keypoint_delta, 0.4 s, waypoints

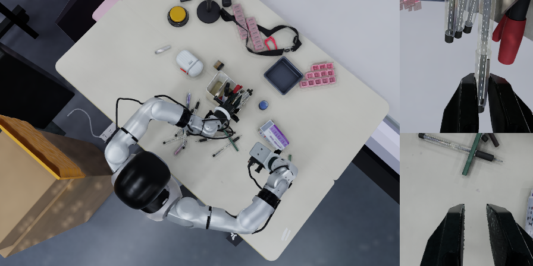R 185 1195 52, -43 85 30, 58 1 82, 16. L 126 1189 260, 61 33 72, -77 3 64, 9. Camera 1328, -1 99 11, 100 1 0

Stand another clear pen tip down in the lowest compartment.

R500500501503500502497500495 L497517500509494495495494505
